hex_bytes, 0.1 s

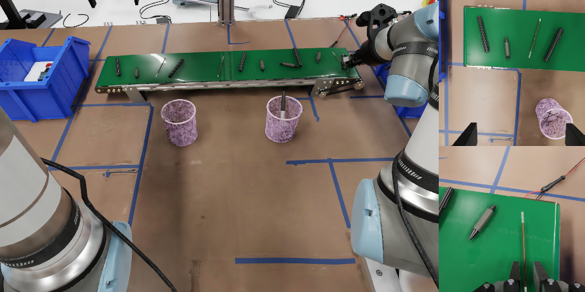R 365 529 725, -14 76 63, 98 0 22, 17. L -236 298 640, 0 100 0, 100 0 7, 89. Camera 614, -2 78 63, 100 3 0

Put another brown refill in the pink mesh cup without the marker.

800800800800800800FFF800800800800800800000
